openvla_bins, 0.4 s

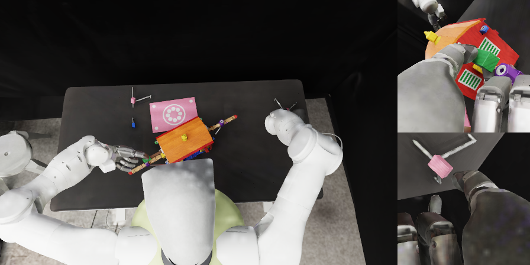R 417 -98 1240, -2 -21 98, -98 -19 -6, 28, tips -41 -74 199, -38 -108 198, -20 -74 103, 1 -77 96, 20 -84 87. L -204 104 1096, 96 27 -2, -6 28 96, 14, tips -42 81 195, -40 103 196, -20 74 102, 0 76 96, 18 82 86. Camera 1217, 1 -33 -94

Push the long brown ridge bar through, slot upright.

128 128 128 128 128 128 78 128 128 128 128 128 128 128 128 128 128 128 128 128 128 128 131 127 129 128 128 128 0 128 128 128 128 128 128 128 128 128 128 128 128 128 128 128
